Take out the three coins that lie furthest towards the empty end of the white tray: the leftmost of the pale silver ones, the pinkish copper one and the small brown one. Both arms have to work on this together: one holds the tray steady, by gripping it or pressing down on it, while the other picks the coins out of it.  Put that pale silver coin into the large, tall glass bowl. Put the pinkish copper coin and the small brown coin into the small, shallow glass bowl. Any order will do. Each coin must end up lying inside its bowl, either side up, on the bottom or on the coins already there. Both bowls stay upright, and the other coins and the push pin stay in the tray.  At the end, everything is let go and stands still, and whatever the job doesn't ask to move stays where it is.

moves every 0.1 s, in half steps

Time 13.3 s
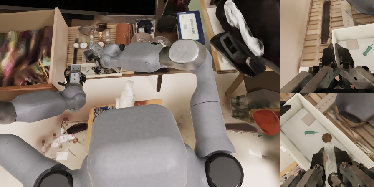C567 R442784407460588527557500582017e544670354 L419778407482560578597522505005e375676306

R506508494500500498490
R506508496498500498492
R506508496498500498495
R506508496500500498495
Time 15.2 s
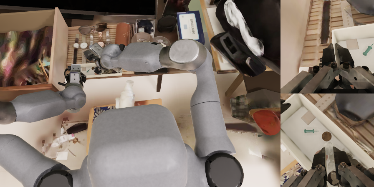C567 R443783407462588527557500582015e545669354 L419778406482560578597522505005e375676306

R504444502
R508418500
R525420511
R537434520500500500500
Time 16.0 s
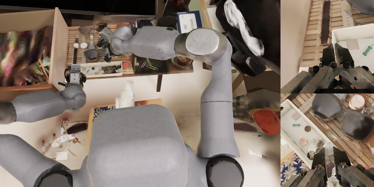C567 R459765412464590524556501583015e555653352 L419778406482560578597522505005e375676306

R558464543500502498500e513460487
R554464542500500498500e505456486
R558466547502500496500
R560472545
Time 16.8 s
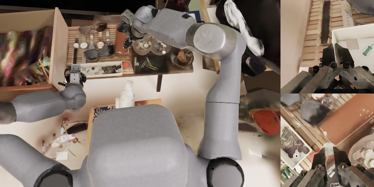C567 R484759426468593521556501583015e559644349 L419778406482560578597522505005e375676306

R564486543
R562486545500502498500
R560490545500502496500e492496498
R556500544e486502503
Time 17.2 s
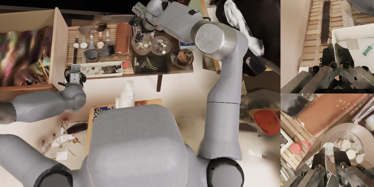C567 R497759433470594519557501582015e560645349 L419778406482560578597522505005e375676306

R554508542502500496500
R533528531
R509540520
R496540508
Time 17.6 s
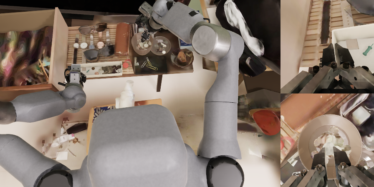C567 R503764437472594519557500582015e559649350 L419778406482560578597522505005e375676306

R494518506
R492512506
R490512508
R490516504e482510503
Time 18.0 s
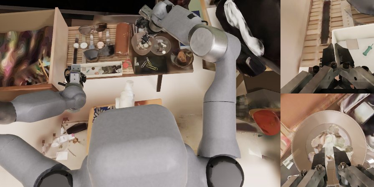C567 R503770438472594519557500582015e558652351 L419778406482560578597522505005e375676306

R490512504e484508503
R492508504
R490508506
R490508506
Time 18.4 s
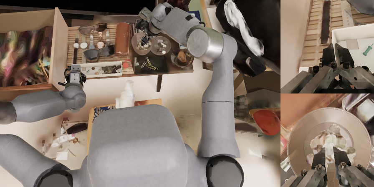C567 R503773438472594519557500582015e556654352 L419778406482560578597522505005e375676306

R490508504
R492502504
R490494504
R490492506
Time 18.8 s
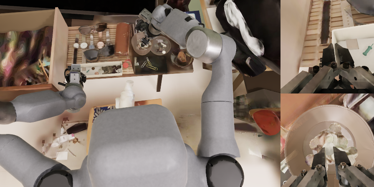C567 R503775438472594519557500582015e556655352 L419778406482560578597522505005e375676306

R490492506
R492492504
R492492504
R492492504
R492492504
R492492504
R492492504
R492492504
R494494502
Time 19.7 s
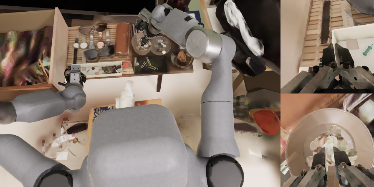C567 R502774438472594520557500582015e555655352 L419778406482560578597522505005e375676306

R496496502
hold
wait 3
R498500500500500500514
R500500500500500500508
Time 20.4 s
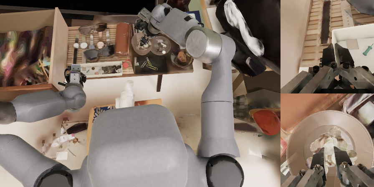C567 R502774439472594520557500582017e555655352 L419778406482560578597522505005e375676306

R500500500500500500505
hold
hold
hold
R502478498
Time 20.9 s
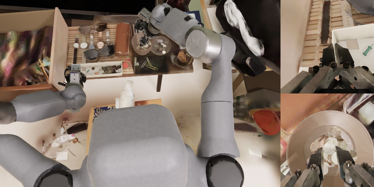C567 R502774439472594520557500582023e555655352 L419778406482560578597522505005e375676306

R504456496
R502428496500498500500
R500414490500496502500
R475434481502486504500
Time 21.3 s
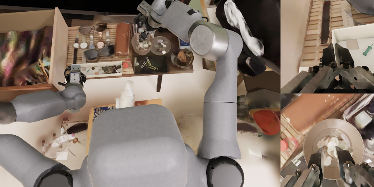C567 R501760437470594519554500584023e557646350 L419778406482560578597522505005e375676306

R457464470502480504500
R440490459500476504500
R434498457498474506500
R436502459500474506500
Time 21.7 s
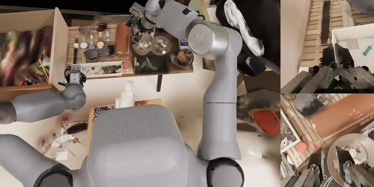C567 R489757430464592514538501592023e554643348 L419778406482560578597522505005e375676306

R438504461500474504500
R438506457498474504500
R436506461500476506500
R440512463500476506500e496522508
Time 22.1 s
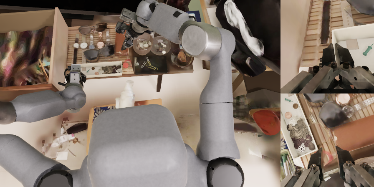C567 R477758422460591507520501598023e550644349 L419778406482560578597522505005e375676306

R438516459500474506500e498530510
R434518459498476508500
R438520463500476506500
R438524463500474506500
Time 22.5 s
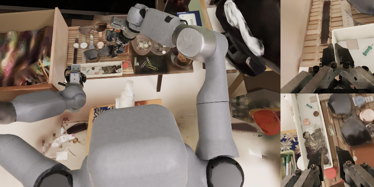C567 R464761414455589499502502600023e547650351 L419778406482560578597522505005e375676306

R440528463500474506500e485546513
R442532465500476504500e489552513
R436528461498478508500
R438530465500476508500
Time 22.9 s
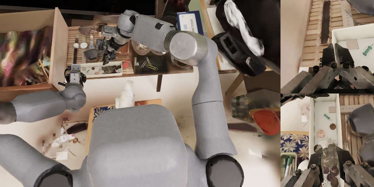C567 R452767406452588492483500599023e543658352 L419778406482560578597522505005e375676306

R449532468500478504500
R469524481500488502500e492546506
R475524489
R484530495
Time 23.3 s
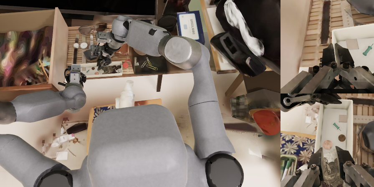C567 R446773403452587488475500597023e540666353 L419778406482560578597522505005e375676306

R490534494498498500500
R488526493
R486518497
R490516496
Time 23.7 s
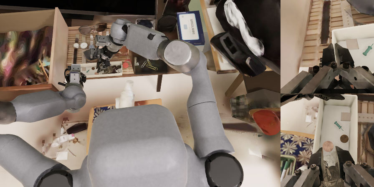C567 R445778402452587487474500597023e540673354 L419778406482560578597522505005e375676306

R492514494
R494514494
R492514496500498502500
R492514498
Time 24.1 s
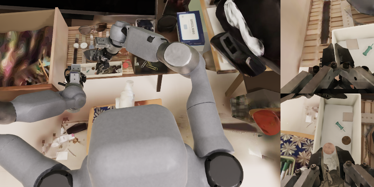C567 R443780402452587487473500596023e540677354 L419778406482560578597522505005e375676306

R494508496
R498502498
hold
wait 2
R502508502
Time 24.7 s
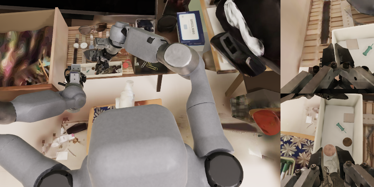C567 R443781402452587487473500596023e540679354 L419778406482560578597522505005e375676306

R504512502
R502510500
R500508500
R500512502
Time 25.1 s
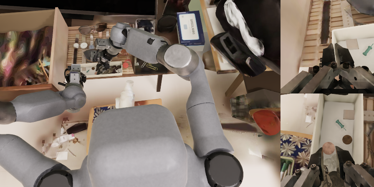C567 R443783402452587487473500596023e540680354 L419778406482560578597522505005e375676306

R500512496
R502510492
R504508492
R504508494
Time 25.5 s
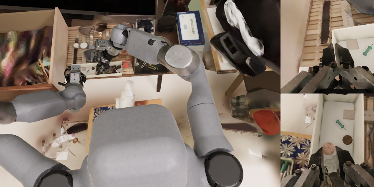C567 R443783402451586487474499596023e541681354 L419778406482560578597522505005e375676306

R504508494500500498494
R504508494500500498494
R504508494500500498489
R504508498500500498490
